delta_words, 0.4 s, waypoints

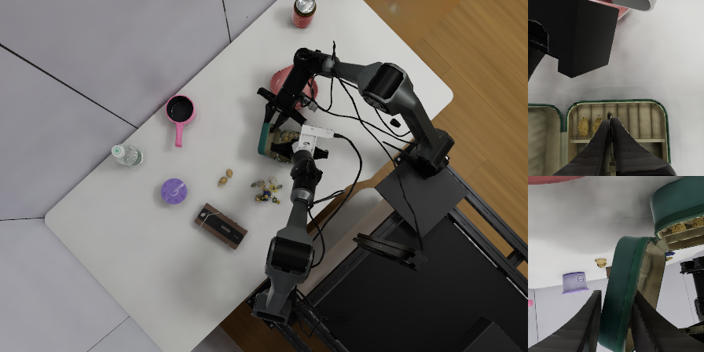R 25 1360 230, -45 53 -72, 77 -17 -61, 23. L 103 1385 190, -5 87 49, 98 12 -13, 2. Camera 1436, 0 100 6, 100 0 0

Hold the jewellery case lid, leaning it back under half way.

R down 2 away 2 tipaway 1 close 2 L left 3 down 12 away 1 tipaway 0 close 2
